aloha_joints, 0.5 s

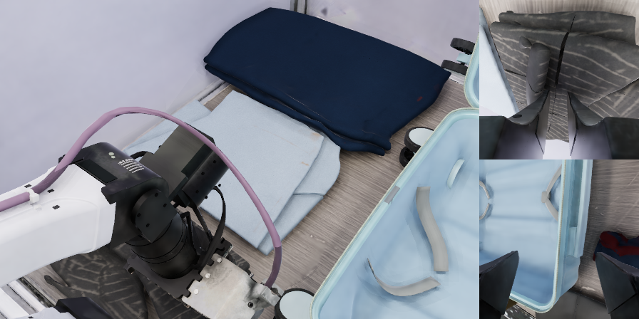R joints -14 70 53 -32 -38 5, 306 -276 170, 65 47 -60, 13 -84 -52, 88. L joints 0 47 27 -52 1 89, 168 340 51, 32 -2 -95, -95 -3 -31, 18. Camera -115 -12 698, 52 46 -72, 65 -76 -1
[0.006, 0.823, 0.475, -0.904, 0.018, 1.545, 0.21, -0.242, 1.213, 0.918, -0.566, -0.664, 0.079, 1.00]

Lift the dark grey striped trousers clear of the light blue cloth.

[0.152, 1.093, 0.894, -1.227, 0.023, 1.707, 0.32, -0.242, 1.213, 0.918, -0.566, -0.664, 0.079, 1.00]
